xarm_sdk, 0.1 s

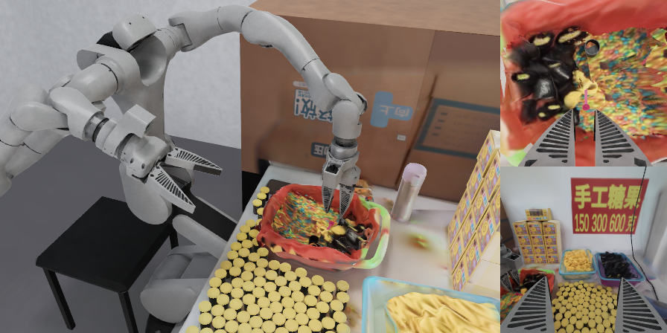R 350 -332 378, 92 1 -38, 0 -100 -1, 119. L 588 37 89, 1 0 -100, -98 18 -1, 34. Camera 670 -939 896, -28 78 -56, 94 34 0
right.set_servo_cartesian([350.4, -332.4, 377.6, -179.0, -67.6, -0.8])
right.set_gripper_position(841)
left.set_servo_cartesian([588.0, 37.1, 89.2, -179.6, 0.1, -100.3])
left.set_gripper_position(244)

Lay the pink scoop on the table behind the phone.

left.set_servo_cartesian([585.1, 37.3, 88.1, -180.0, -0.1, -99.9])
left.set_gripper_position(242)
